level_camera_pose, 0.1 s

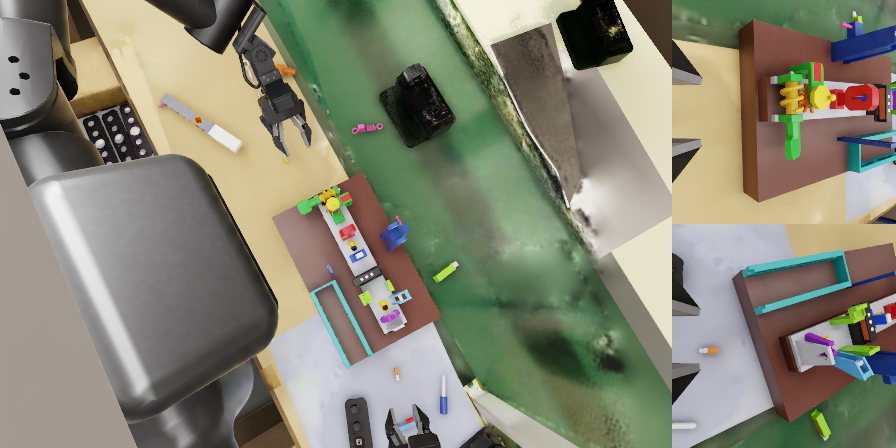R 131 823 -226, -8 81 58, 99 0 14, 37. L -90 855 333, 29 73 -62, -91 0 -43, 41. Camera 973, 0 98 18, 100 0 0
R533706193492581558599500514037 L478714333529573438409500457041

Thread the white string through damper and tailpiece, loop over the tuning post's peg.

L471717346524583449409501458046
